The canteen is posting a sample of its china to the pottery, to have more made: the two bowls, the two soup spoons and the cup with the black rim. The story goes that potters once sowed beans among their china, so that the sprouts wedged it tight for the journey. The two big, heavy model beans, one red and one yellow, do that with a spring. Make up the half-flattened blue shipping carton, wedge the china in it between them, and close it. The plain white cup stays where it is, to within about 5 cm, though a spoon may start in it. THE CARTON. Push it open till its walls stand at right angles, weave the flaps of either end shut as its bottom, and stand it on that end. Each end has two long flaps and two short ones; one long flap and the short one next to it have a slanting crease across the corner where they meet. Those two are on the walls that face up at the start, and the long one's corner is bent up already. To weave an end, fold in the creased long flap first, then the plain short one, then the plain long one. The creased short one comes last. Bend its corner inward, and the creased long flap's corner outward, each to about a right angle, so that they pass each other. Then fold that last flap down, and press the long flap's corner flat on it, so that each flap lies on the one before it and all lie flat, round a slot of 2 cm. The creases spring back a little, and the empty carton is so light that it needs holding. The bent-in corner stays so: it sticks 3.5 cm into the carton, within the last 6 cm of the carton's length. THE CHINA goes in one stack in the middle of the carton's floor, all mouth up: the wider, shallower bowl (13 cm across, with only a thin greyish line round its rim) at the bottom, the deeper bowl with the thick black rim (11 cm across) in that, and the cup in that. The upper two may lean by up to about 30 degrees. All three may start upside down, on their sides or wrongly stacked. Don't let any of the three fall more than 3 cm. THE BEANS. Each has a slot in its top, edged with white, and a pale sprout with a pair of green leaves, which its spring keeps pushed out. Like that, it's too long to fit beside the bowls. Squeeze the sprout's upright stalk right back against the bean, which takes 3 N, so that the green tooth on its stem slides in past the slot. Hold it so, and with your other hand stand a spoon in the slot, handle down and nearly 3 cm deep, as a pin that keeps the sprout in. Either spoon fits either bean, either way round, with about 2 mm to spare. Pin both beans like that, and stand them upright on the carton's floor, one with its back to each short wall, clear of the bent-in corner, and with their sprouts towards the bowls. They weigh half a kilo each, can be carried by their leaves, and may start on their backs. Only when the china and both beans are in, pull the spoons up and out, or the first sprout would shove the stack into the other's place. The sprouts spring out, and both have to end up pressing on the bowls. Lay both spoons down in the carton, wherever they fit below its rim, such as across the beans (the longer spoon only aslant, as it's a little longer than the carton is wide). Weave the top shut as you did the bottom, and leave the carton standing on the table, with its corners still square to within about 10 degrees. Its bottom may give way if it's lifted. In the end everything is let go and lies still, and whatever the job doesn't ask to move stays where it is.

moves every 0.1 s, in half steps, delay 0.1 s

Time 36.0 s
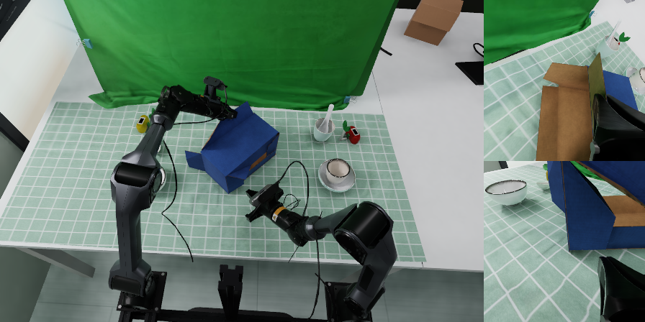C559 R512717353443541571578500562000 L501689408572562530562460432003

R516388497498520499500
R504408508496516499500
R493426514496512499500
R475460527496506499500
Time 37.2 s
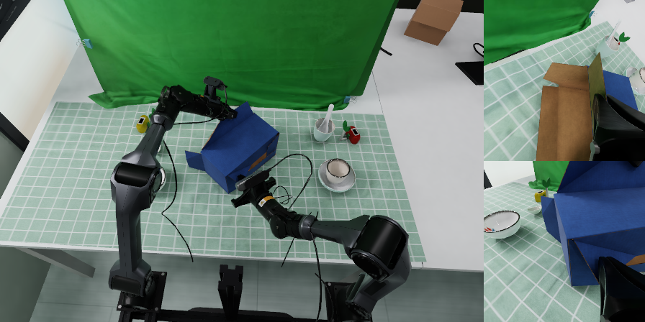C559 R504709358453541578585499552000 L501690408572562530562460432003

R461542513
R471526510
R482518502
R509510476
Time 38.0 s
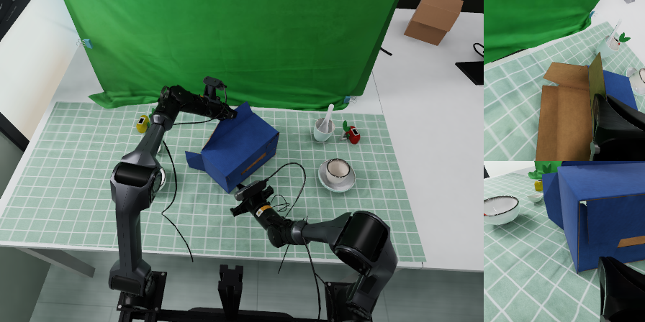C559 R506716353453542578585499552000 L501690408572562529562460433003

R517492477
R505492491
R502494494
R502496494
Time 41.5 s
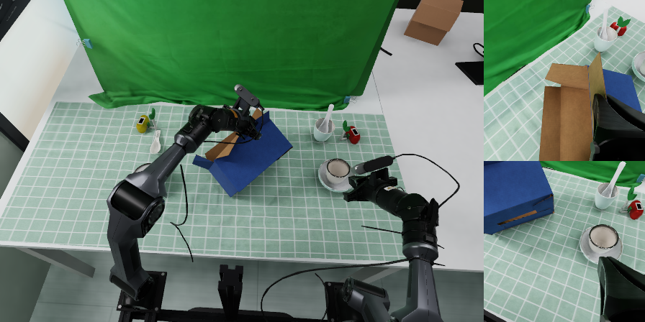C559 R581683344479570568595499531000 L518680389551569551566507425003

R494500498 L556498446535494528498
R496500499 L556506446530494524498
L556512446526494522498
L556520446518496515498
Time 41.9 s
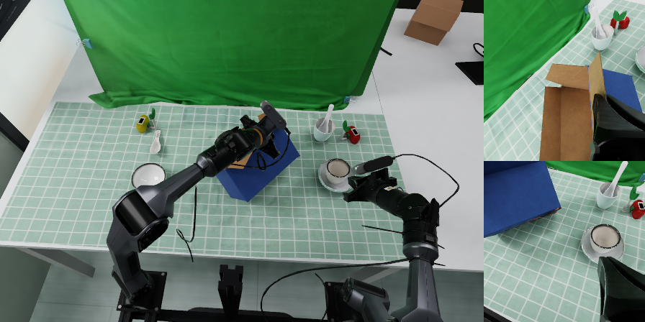C559 R581683344477570567595500532000 L529679378540565565563532429003

L556526446510496508498
L553534449503496503498
L552540451
L546544457496494499498
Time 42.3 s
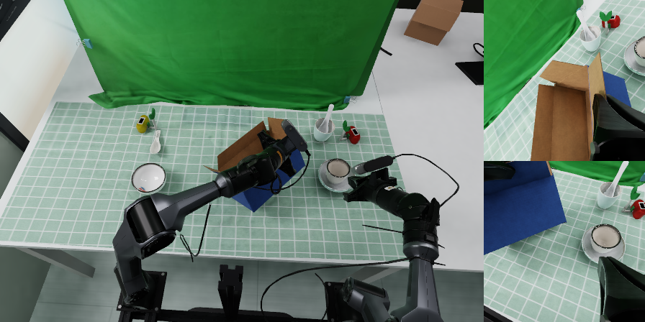C559 R581683344477571567595501532000 L537681369537563568561539431003

L541546464495494496498
L536548471494494498498
L529546479496494499498
L527542480498494499498
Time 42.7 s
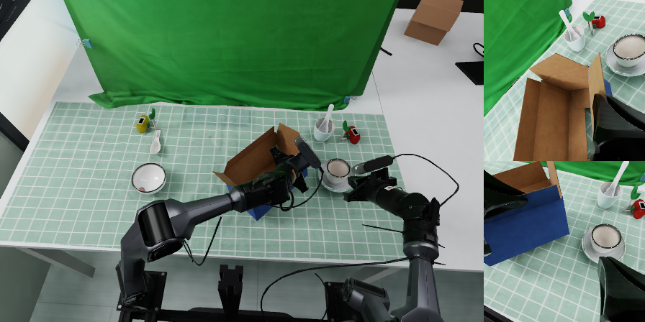C559 R581683344477571567595501532000 L546687359538563567561538430003

L525536479498494499498
L516526480498502499498
L508518479498508499498
L484506486499526497498
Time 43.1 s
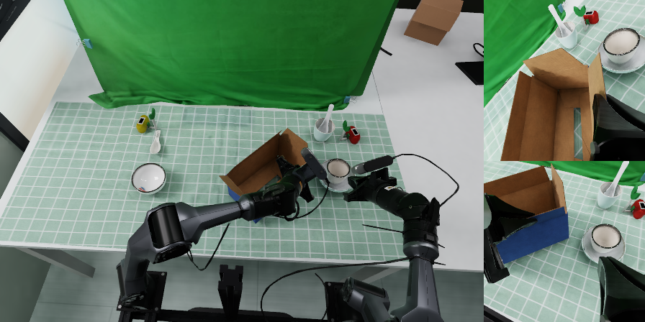C559 R581683344477571567595501532000 L548693355537565567559539429003

L466492489500542496498
L453482493500552494498
L448480498501554492498
L451482499501550492498
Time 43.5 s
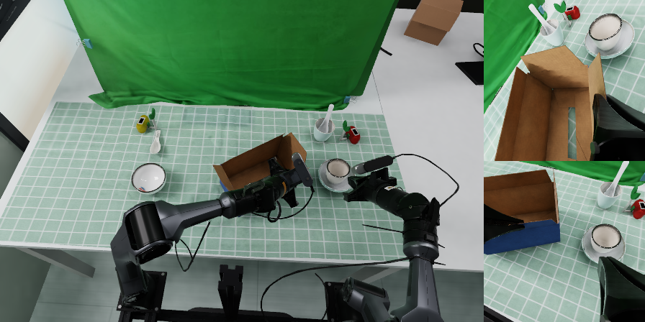C559 R581683344477571567595501532000 L540694353551567554537539416003

L467480503502536490498
L471482504502530490498
L476482508502524490498
L467484507503530492498
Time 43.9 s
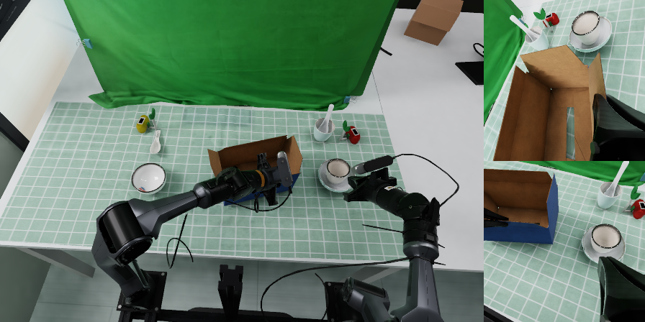C559 R581683344477571567595501532000 L534695352562567540518538409003

L471482510503524492498
L458482510503534492498
L445488511500542494498
L433494514502550494498
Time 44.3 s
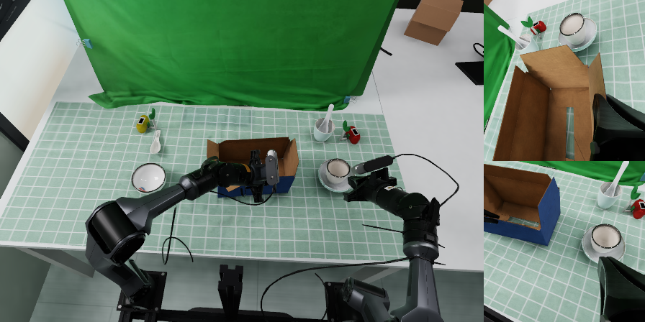C559 R581683344477571567595501532000 L528695353569567529503537407003

L453492511503534492498
L478490507502518494498
L495490507502504494498
L501490509
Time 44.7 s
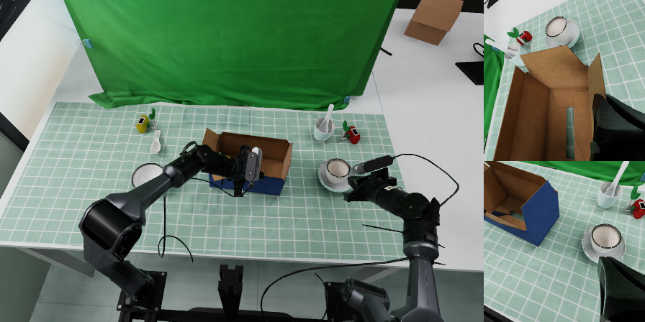C559 R581683344477571567595501532000 L521695354574566515485538409003

L502488511500496496498
L502490511500494496498
L501490513500494496498
L500490513500494496498
L500490513500494496498
L500490513500494496498
L500490513500494496498
L500490513500494496498
L500490511
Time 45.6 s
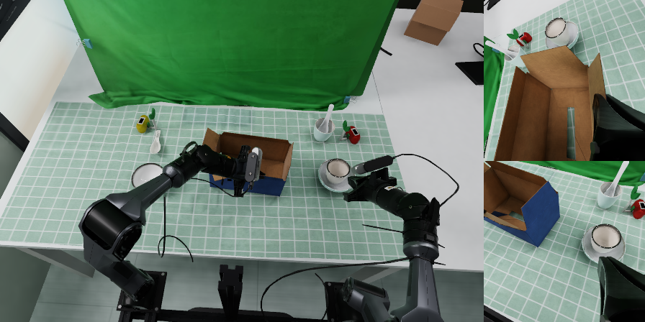C559 R581683344477571567595501532000 L521695354574565515485538409003

L501492509
L502494507
L502494507
L500494504
L500494504
L500494506
L500494506
L500494504
L502494505
L502494505
L502494505
R466478522503482492500 L501492503
R435456544506466483500 L499492502
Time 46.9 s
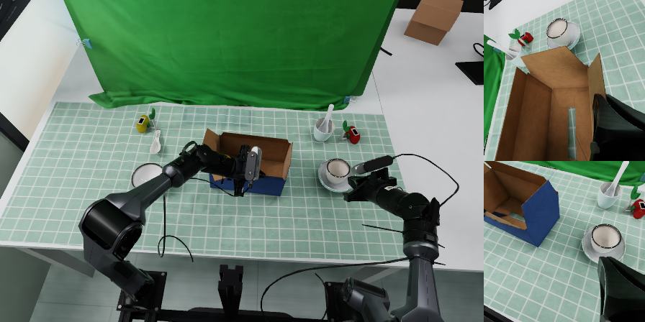C559 R580682345476570567594500534000 L521694354575565515486538408003

R407460562506456479500 L500492500
R398478569502454477500 L499492502
R398498575500460477500 L499494502
R397508577500462477500 L499494502
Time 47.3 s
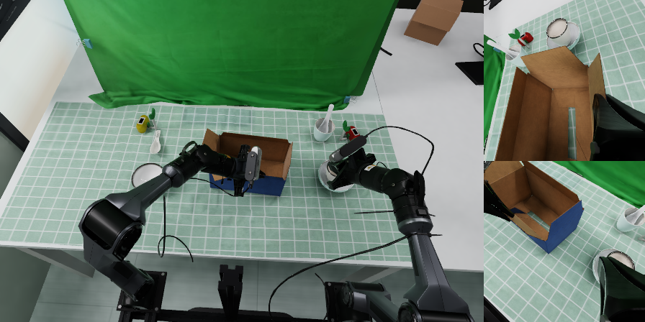C559 R562677355466574558580490559000 L521694354575565515486538408003

R401520578502468477500 L499492502
R402528579501472479500 L500492500
R407540579503478480500 L499494502
R409546579503480480500 L499494502
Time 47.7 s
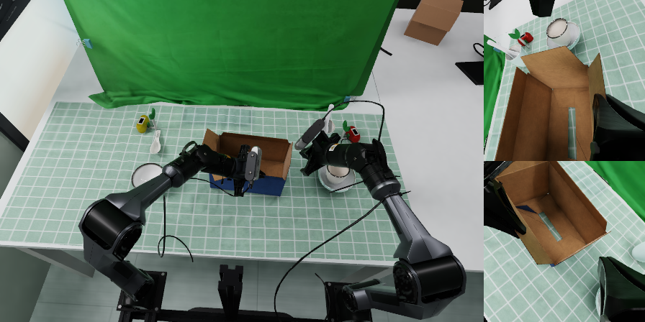C559 R545683368465579550565483574000 L521694354575565515486538408003

R421562575501484481500 L500492500
R431574572498488482500 L499492502
R454560562500494487500 L499494502
R472540553502498494500 L499494502
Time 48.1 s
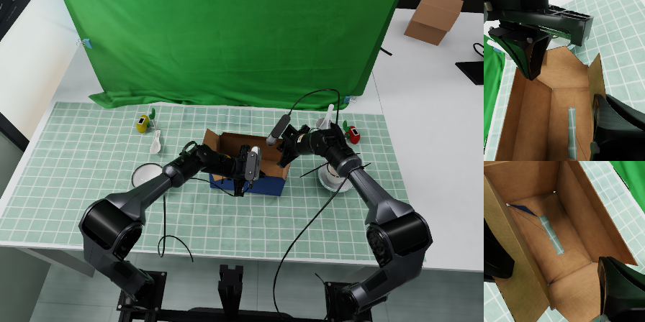C559 R533696378469585543556480580000 L521694354575565515486538408003

R488504555507500498500 L499492502
R497480561508500501500 L499492502
R502472565506500500500 L499492502
R505478562 L499494502
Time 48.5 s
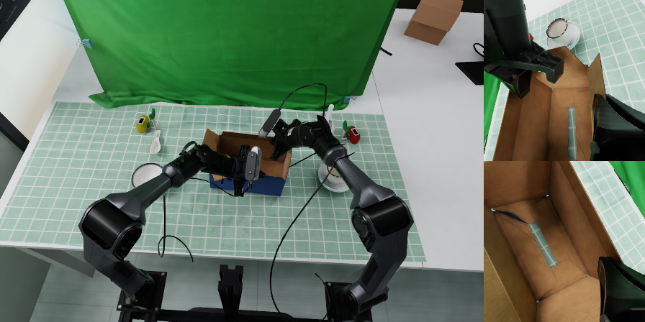C559 R531696388469584545556478580000 L521694354575565515486538408003

R501488560 L501494503
R498494563 L502494501
R499494544 L500494500
R500494523 L501494498
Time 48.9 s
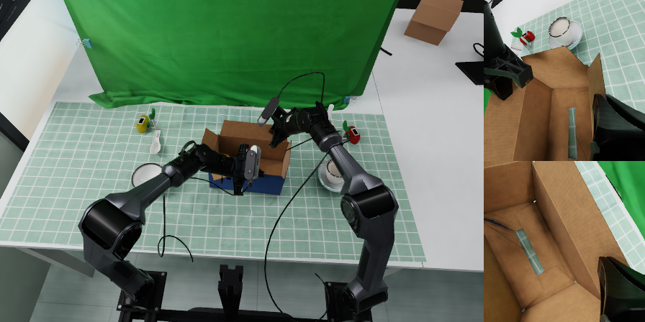C559 R531697397469585544556479580000 L520694355575564517488538408003

R506474479506500500500 L501494498
R509454446508500501500 L501494498
R515444418508500501500 L501494498
R514440409509500503500 L501494498
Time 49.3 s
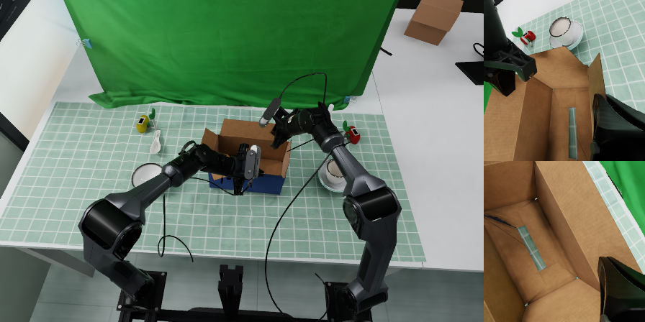C559 R533693390470585543556479580000 L520694355575564517488538408003

R516468410506500500500 L501496498
R519496413503502499500 L501496498
R518518451 L501496498
R516526487 L501496498
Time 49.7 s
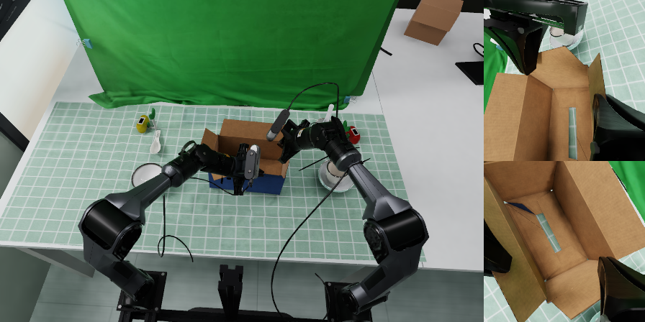C559 R536691376470585543556480581000 L520694355575564517488538408003

R532516501506502500500 L501496498
R551506500508500501500
R564508494506500500500
R567516493
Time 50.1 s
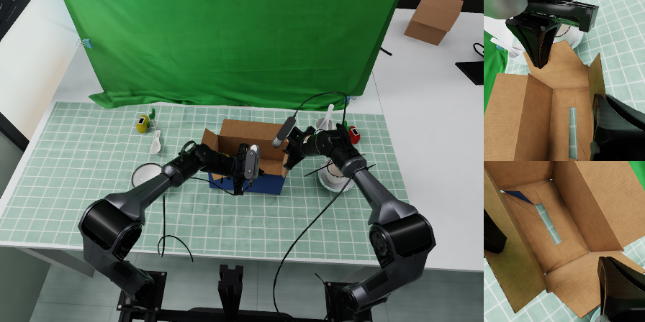C559 R543695375470585543556479580000 L520694355575564517488538408003

R560530494
R554540499
R534526500
R518510502506502500500
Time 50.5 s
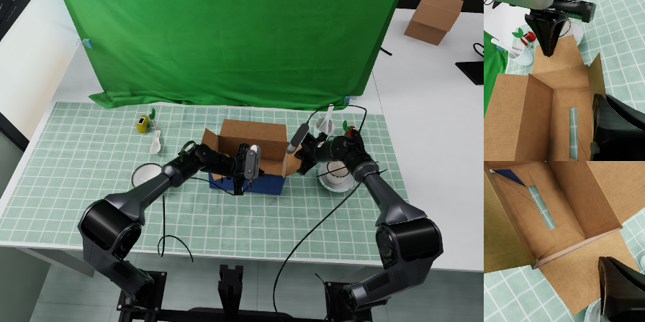C559 R551701374469585543555479581000 L520694355575564517488538408003

R497480503
R482458504
R484460503
R488472498
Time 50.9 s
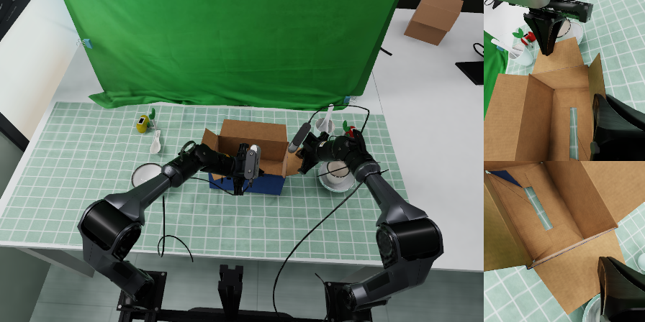C559 R550698375469584545556478580000 L520694355575564517488538408003

R495486496
R497490497
R499488497
R499490497
